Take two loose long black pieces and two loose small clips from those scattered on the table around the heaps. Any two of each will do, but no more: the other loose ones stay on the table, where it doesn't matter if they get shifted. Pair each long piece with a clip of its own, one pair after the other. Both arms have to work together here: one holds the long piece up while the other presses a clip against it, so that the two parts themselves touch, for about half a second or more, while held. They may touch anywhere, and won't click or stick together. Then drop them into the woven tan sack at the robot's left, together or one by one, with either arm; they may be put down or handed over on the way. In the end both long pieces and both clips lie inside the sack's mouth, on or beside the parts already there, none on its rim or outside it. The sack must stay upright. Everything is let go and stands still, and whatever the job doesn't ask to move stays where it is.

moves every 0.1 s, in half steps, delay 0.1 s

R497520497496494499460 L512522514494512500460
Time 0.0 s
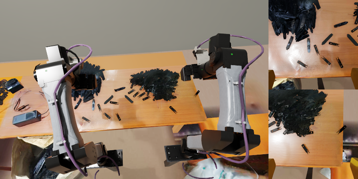C557 R567637360494589545600503508093 L436636348494588548600503508093

R494542492491488498460 L524544527490524499460
R489576485484478496460 L543580550483544501462
R485592481483470495479 L555604570477560501483
R481596480484466494489 L564614581478572504491
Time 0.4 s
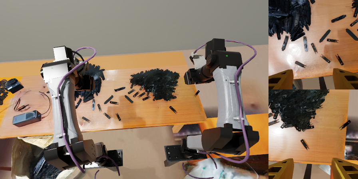C557 R567647358492593536599503512040 L439644351499591541600503496042

R477592481487462493500 L566614585480576504500
R477590484488460492500 L566612585482578505500
R479590484488460489500 L567612583482578508500
R481594485487460488500 L569612582482578511500
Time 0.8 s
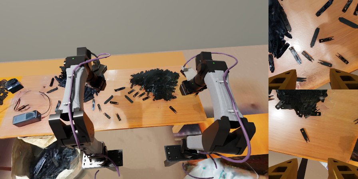C557 R564665353490597521596504529034 L450665363509597524592501460038

R484600485485460486500 L567608581485578513500
R487606485484460485500 L563600585489578515500
R489612485482462484500 L558598588491578519500
R491602486484464482500 L552590580492572520500
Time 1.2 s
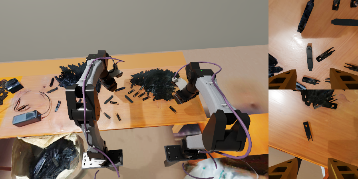C557 R560682349491599509588504547034 L462685375510599508570499429038

R492592488486468482500 L547584573492568520500
R495570493492474485500 L533560552494554519500
R498554493494480486500 L523542540494544516500
R501530496495486490500 L509522517495528512500
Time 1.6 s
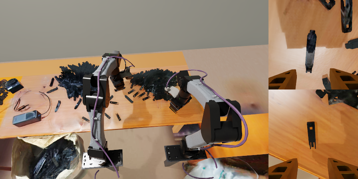C557 R558696347497600501580502559034 L470699388504600504545501411038

R504516496495492493500 L500508503493516507500
R504508493496496496500 L495502490492510506500
R504508490496496496500 L495502490492506506500
R504508487493498496500 L497504486490504505500
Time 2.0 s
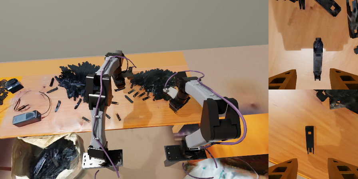C557 R558698348499600502578500562034 L471700391502600505538504407038

R504508484493498496500 L497506486490504505500
R502506486493498496500 L498506485489504503500
R502504486494498497500 L498504485492502503500
R501502490 L501502487493502502500
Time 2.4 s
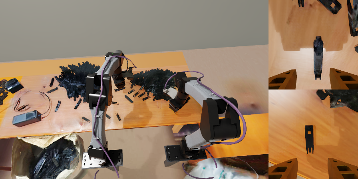C557 R558699348500600502578499563034 L471701390500600503536503407038

R501502490 L500500492
R501500490 L501500496
R500500492
R501500493
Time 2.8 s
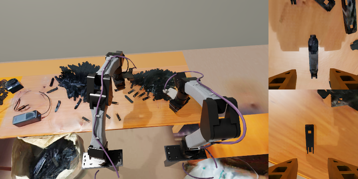C557 R558699347500600501578499563034 L471701389499600500535500406038

R500500494
hold
hold
hold
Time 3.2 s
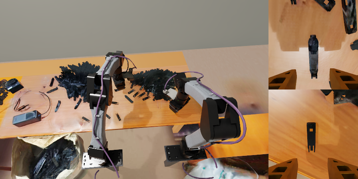C557 R559699346500600500578500563034 L471701389499600500535500406038

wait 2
R500508500 L499508499
R501516499 L496516496
R500528500 L497526494
R499532507 L497536494
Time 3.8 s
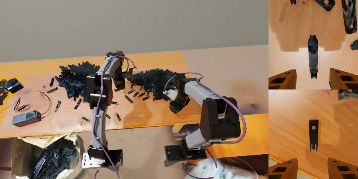C557 R559701344501600497578501563034 L471702388499600500535500406038

R499532518507502501500 L497534500
R498530526510502501500 L497532506
R498522528511500502500 L499528507507500498500
R498518526511500502500 L497526506
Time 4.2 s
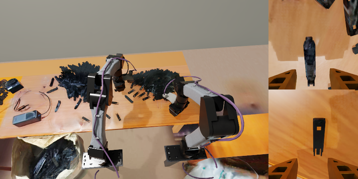C557 R559706342501600494578503563034 L470705387499600499535499406038

R498512526511500502500 L497522506
R500510524511502502500 L497516506
R498508523510502501500 L499514504
R500504521510502501500 L497514500
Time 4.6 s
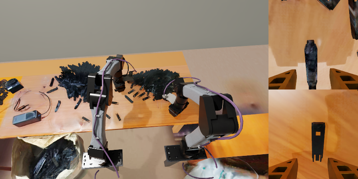C557 R559708343501600496577502563034 L471707388499600500535500406038

R500502521509502502500 L496512502
R500502521509502502500 L496510502
R498502520507502501500 L497510500
R498502517507500501500 L499506501
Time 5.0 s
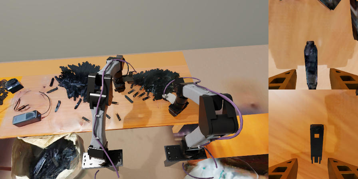C557 R559708344501600497577501563034 L471708388499600500535500406038

R499500513
R500498508 L499498504
R499498504
hold
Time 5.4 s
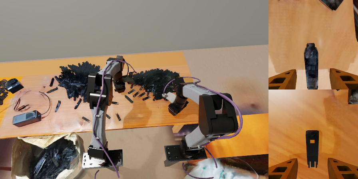C557 R559708345501600499577500563034 L471709388500600501535501406038

L500496500
L500496500
L500496500
L500494500
L500496500
L500496500
L500496500
L500496500
L500496500
L500496500
L500496500
L500496500
L500496500
L500496500
L500496500
R500500500500500500466 L500496500500500500463
R500500500500500500466 L500496500500500500463
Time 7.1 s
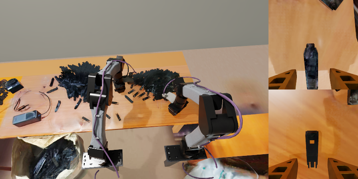C557 R559708346500600499577500563024 L471709388500600501535501406027

R500500500500500500486 L500496500500500500484
R500500500500500500489 L500496500500500500487
R500500500500500500489 L500496500500500500487
R500500500500500500489 L500496500500500500487
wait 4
R500480500 L500476500
R500460500 L500456500
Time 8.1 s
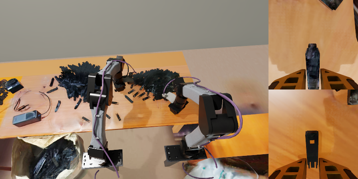C557 R559708346500600499577500563012 L471709388499600501535501406014

R489424500507498507490 L496432499500482500490
R477394501516496512490 L491416495500466500490
R426396498525490523490 L471412481499436501490
R377414493528486534490 L452416467496412502490
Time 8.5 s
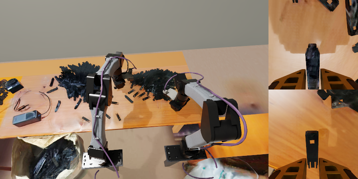C557 R558698348499600507577496564012 L470700389500600502542502409014

R335452487530482544490 L431436453493396502490
R323476492532488548490 L420454448493390502490
R320494501533492552490 L415476444493388502490
R315496515538496556490 L415496436490386502490
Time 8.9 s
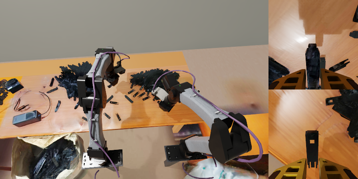C557 R534691345482596520567497574012 L459688384499600502578502438014

R310488530542498560490 L417506437490386502490
R303476537545498566490 L417506443490388502490
R301472540544496567490 L417502446493388502490
R301474543544496567490 L417500448494388500490
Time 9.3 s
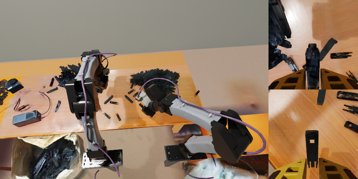C557 R507692344459586531560499580012 L444687374498600497599501487014

R302472541543496569490 L418502444494388500490
R301462543546498572490 L420502445496388499490
R302452541546498574490 L421504447494388497490
R301440540546496577490 L423504448494390497490
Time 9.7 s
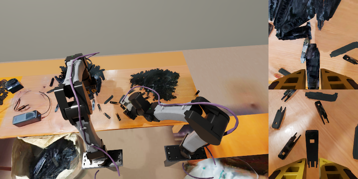C557 R479697344438569537552501585012 L429685365500600495591501541014

R295424543546496583490 L430504452494398497490
R290404543546494589490 L440504453493406496490
R306400537543494586490 L456506462494424497490
R331404527537494580490 L469506469494440497490
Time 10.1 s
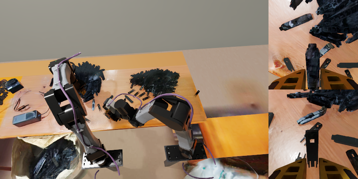C557 R449700347421545540546501589012 L416684358503600496560501580014

R373412520530496568490 L489508479494462497490
R406422514524498557490 L499510486496476496490
R447432508517500543490 L507510490496486496490
R471444506511502532490 L507510490494490497490
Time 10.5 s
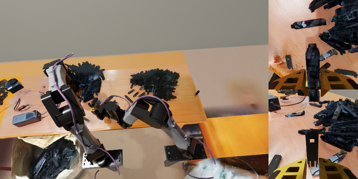C557 R430695349411521541542501591012 L413684356505600497545501589014

R486454503507504525490 L504510490496494499490
R490462505505504521490 L504510490496494499490
R490466502505504521490 L502508491496496499490
R492468503504502520490 L501504496
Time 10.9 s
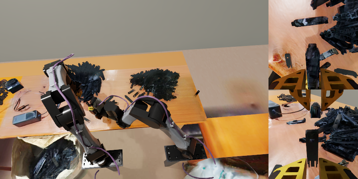C557 R428692350410516541542501591012 L414685355506600495543502590014

R493470502505502518490
R496474502503502514490
R496478502503502511490
R497486500503500506490
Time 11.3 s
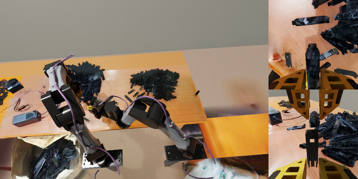C557 R427689350410510542542502591012 L414685355506600495542502591014

R500494500
hold
R501506501
R501506501
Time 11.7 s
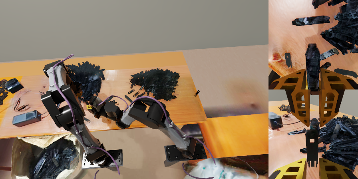C557 R427687350410507542543502590012 L414685354506600495542502591014

R501506501
R501506501
R500506500
R500506500
R500506500
R500506500
R501506499
R501506499
R500506497
R500506497
R501506499
R499506501 L500500497
R496506502 L503502494
R492504503 L502502491
R489502503 L502500491
R487496505 L500498497
R487496505 L499496501
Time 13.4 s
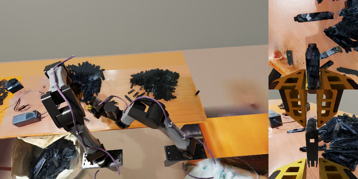C557 R426689350410508542543502590012 L415686352507600493542503591014

R489496506 L496498504
R487498505 L495498506
R489498506 L497498506
R487498505 L499498504
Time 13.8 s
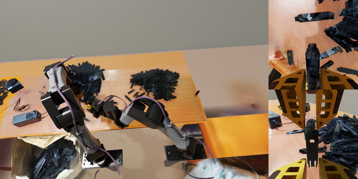C557 R425689351410508542543502590012 L415685352507600494542503591014

R490498505
R493496502
R494496503
R494498503
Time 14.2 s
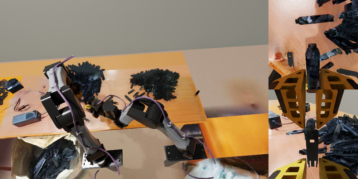C557 R424689351410508542543502590012 L414685353505600495541503591014

R494498503
R496498502
hold
L504500498
L504500498
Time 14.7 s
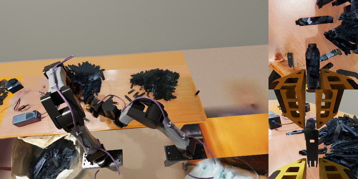C557 R423689352410508542543502590012 L413685353505600495541502591014

L504500498
L504500498
L504500498
L504500498
L504500498
L504500498
L504500498
L504500498
L504500498
L504500498
L504500498
L485498502
L465496506
L437498480
R504508498 L413508456
R504508498 L397520408496496504490
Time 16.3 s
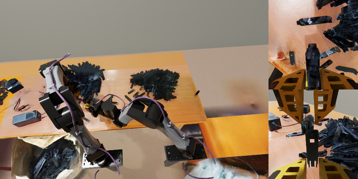C557 R423687352410507542543502590012 L411682351508600496542500591014

R504506498 L396524380499494510490
R504506498 L407526355502492513490
R504506498 L409512354507492520490
R504506498 L402506358510492528490
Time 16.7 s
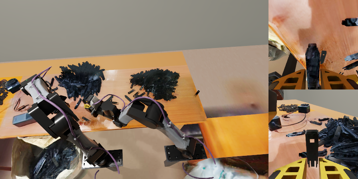C557 R423688352410507542543502590012 L401685329516598492534502594014

R504506498 L398512357508494529490
R504506498 L397518352504494528490
R503506497 L394520346501494528490
R503504497 L393522342497494530490
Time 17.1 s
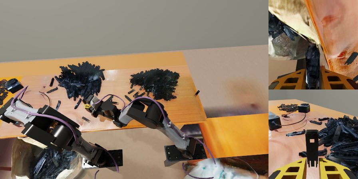C557 R423688352410507542543502590012 L393685305516599499523497597014

L395522336494496530490
L401550342493496529490
L404578344490496526490
L416630382488496522490
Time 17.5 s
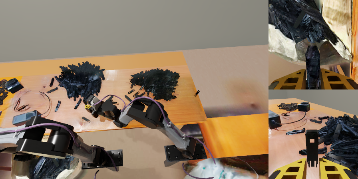C557 R423689352410508542543502590012 L384687281510599504514495599014

L428668413487494520490
L440674445487496520490
L436662460486498525490
L430628463484498529490
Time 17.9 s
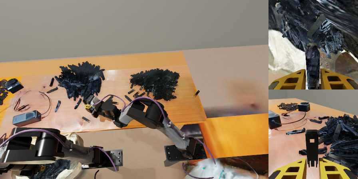C557 R423689352410508542543502590012 L382709272513599505511494599014

L433604463484498529490
L439566463486498528490
L448542465486496525490
L457528466487496520490
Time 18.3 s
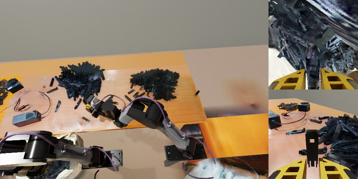C557 R423689352410508542543502590012 L379722271508600504511495599014

L465526468485496516490
L469524469486496515490
L472524469486496512490
L473522473489496512490
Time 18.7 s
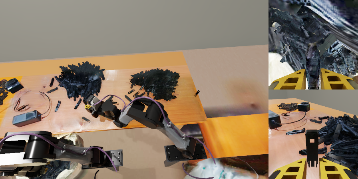C557 R423689352410508542543502590012 L377723270505600504511496599014

L474516479489498512490
L474508487492500512490
L476502494496500510490
L483500498499500507490
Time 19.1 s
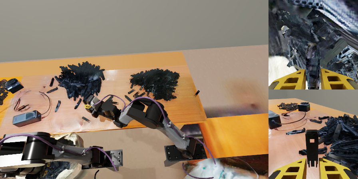C557 R423689352410508542543502590012 L375725267503600499510501599014

L492500500
L496500502
hold
hold
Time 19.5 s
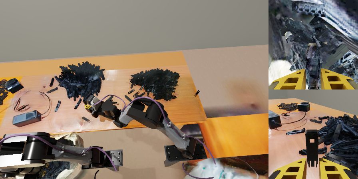C557 R423689352410508542543502590012 L373725267500600499510501599014

hold
L501498501501500499527
L500498503501500499527
L500498503501500499521
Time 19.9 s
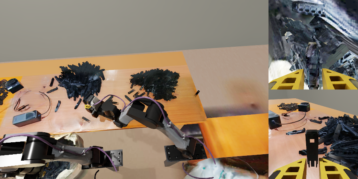C557 R423689352410508542543502590012 L373725267500600499510501599029

hold
hold
hold
L500474500
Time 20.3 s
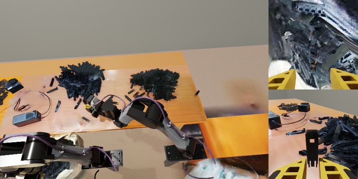C557 R423689352410508542543502590012 L374725267500600499510501599039

L500450500
L501394501500502500500
L501344501499506501500
L510308525499512501500
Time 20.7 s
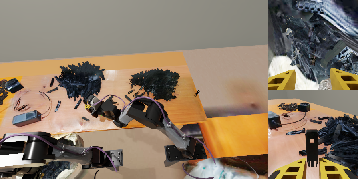C557 R423689352410508542543502590012 L373720267502600499510501599039

L525306550499516499500
L562356598500520492500
L589402633501520484500
L602444653499518483500
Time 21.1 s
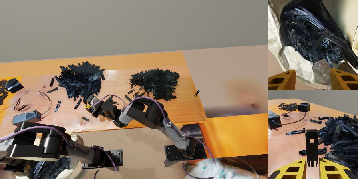C557 R423689352410508542543502590012 L372693276497600499520502598039

L597466654498512487500
L592478652498508490500
L591484649497504492500
L586484646498502493500
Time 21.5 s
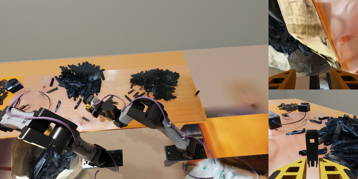C557 R423689352410508542543502590012 L385689304503600497535502594039

L580482647498502496500
L570480651498500496500
L568486654500500494500
L575492634498494493500
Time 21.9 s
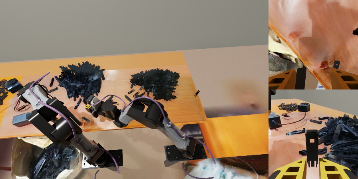C557 R423689352410508542543502590012 L396687331503600496545503590039

L583492611498490493500
L591492570497486494500
L594492543498486496500
L587496512498486496500
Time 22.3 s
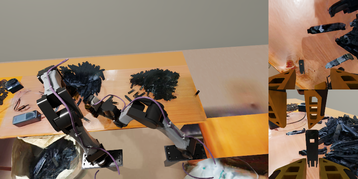C557 R423689352410508542543502590012 L409687350504600495546502589039

L579496491498488496500
L560492479500490497500
L543482483506492500500
L525480490509492502500
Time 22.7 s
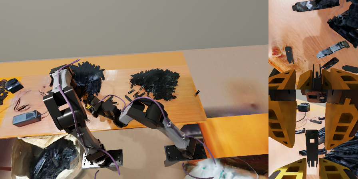C557 R423689352410508542543502590012 L420689349506599491544505590039

L515484495507494501500
L511486500507496501500
L508488500507498501500
L510488501507498501500
